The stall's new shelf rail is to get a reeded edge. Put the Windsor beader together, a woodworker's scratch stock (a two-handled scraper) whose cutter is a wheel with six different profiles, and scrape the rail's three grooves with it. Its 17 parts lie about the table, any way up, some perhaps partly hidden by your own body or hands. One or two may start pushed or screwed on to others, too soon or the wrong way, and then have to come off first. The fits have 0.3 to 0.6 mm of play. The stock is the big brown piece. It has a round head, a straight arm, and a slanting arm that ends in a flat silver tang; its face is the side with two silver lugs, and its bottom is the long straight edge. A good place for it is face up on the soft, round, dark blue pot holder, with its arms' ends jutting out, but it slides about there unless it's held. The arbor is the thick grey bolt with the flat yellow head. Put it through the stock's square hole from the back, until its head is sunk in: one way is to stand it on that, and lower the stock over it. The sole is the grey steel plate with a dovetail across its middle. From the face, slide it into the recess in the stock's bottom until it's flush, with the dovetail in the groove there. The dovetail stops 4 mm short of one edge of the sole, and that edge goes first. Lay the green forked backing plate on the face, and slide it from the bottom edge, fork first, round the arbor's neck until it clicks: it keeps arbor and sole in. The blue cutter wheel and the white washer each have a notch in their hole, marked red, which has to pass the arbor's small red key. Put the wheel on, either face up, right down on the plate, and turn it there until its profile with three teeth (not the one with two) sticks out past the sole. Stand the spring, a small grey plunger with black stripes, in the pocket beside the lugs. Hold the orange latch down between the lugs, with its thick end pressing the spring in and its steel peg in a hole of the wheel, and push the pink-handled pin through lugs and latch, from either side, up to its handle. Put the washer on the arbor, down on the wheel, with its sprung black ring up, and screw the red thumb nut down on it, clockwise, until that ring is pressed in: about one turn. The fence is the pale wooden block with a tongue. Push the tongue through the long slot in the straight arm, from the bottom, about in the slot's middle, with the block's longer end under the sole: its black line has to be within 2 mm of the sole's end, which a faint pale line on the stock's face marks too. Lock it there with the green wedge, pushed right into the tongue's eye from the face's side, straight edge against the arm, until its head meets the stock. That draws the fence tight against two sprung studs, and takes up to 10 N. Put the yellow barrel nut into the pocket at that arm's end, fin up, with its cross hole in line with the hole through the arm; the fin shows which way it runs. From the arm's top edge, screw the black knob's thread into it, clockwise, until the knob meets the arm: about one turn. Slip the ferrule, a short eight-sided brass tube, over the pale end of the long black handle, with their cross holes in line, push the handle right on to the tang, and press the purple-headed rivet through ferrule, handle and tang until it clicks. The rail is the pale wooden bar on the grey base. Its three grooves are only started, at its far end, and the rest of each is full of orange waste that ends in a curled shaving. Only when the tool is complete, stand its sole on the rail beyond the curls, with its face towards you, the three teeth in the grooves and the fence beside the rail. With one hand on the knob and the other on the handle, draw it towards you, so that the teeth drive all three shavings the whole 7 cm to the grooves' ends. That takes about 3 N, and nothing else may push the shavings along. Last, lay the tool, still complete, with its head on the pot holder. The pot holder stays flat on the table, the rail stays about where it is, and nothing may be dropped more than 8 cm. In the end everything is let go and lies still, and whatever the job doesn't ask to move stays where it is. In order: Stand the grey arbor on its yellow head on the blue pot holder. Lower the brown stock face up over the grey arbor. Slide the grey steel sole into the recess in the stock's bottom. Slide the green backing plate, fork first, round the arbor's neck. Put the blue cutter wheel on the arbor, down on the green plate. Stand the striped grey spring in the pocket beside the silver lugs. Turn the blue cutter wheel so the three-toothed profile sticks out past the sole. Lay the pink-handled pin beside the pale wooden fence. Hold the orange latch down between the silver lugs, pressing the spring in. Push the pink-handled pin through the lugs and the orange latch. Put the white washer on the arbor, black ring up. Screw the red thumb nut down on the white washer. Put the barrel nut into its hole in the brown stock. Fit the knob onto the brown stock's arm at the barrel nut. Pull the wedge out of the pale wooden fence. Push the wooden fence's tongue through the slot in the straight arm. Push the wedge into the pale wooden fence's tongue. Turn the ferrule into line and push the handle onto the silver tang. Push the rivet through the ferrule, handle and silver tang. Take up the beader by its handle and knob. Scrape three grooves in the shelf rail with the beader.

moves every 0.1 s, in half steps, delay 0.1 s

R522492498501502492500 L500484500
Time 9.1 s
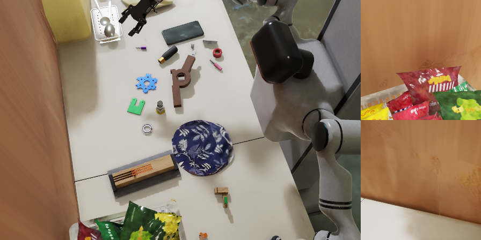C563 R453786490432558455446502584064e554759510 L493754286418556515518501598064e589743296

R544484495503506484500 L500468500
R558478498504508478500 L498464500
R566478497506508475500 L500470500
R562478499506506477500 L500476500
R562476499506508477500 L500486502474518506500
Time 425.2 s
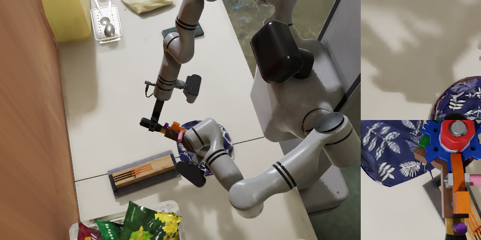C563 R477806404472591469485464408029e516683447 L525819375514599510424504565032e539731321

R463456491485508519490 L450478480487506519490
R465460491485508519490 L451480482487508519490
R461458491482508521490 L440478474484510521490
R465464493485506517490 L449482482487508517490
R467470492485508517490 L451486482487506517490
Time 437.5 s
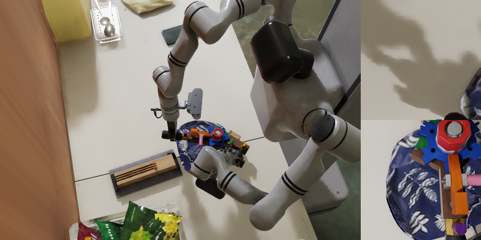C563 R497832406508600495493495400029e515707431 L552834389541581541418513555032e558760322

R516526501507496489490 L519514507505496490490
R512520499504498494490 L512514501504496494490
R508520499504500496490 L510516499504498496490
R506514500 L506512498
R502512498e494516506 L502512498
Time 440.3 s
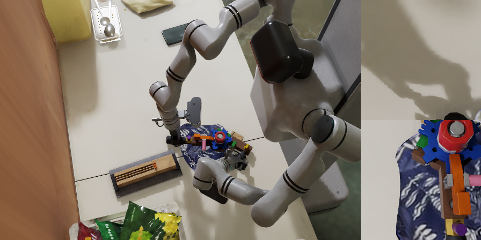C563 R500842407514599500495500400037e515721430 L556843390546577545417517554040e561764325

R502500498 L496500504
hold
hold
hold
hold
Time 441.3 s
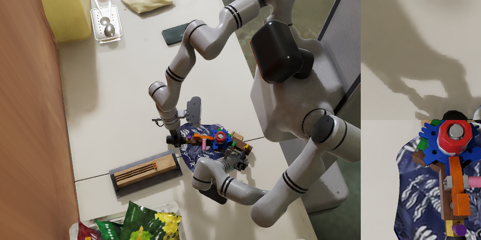C563 R500839407515599501495501400037e515718430 L554840389545576546417516554040e560762324

R490436497 L480442477
R485422493 L482430479
R481412491 L487422481
R461414485 L487420483
R447418482 L487420481
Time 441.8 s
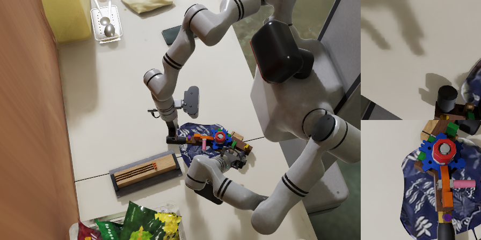C563 R496820406515599501495502400037e515709431 L550821385545576546417516553040e557756318

R434424477 L487432483
R436430481 L489444487
R451448488e498584496 L495470492
R471468494e502564498 L500490496
R488482497498500502500e500518500
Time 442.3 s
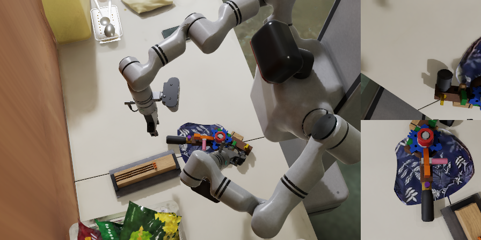C563 R481804401513599499494500400037e514716431 L548810382545577546417516554040e554750315

R490488497
R494492498
R498496498
R498496498
R498496498
R498496498
hold
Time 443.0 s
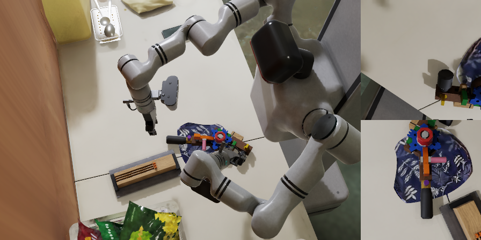C563 R480803401512599498495499400037e514718431 L548810382545577546417516554040e554750315

hold
hold
hold
hold
hold
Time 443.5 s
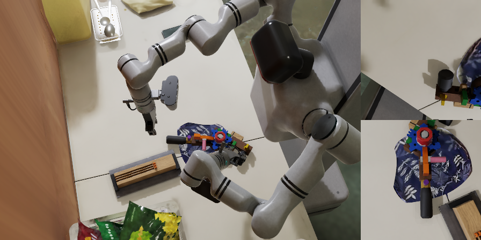C563 R480802401512599498495499400037e514718431 L548810382545577546417516554040e554750315

hold
hold
hold
hold
hold
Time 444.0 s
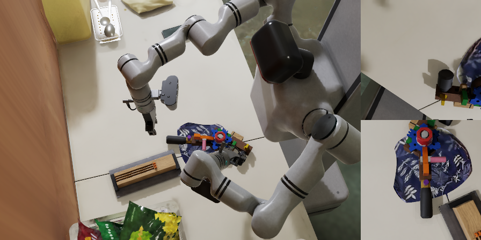C563 R480802401512599498495499400037e514718431 L548810382545577546417516554040e554750315

hold
hold
hold
hold
hold
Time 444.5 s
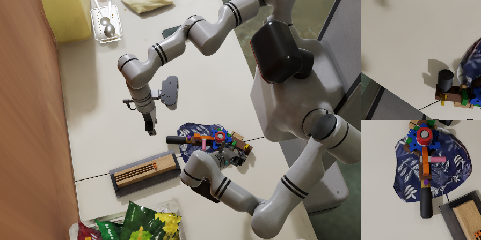C563 R480802401512599498495499400037e514718431 L548810382545577546417516554040e554750315

done
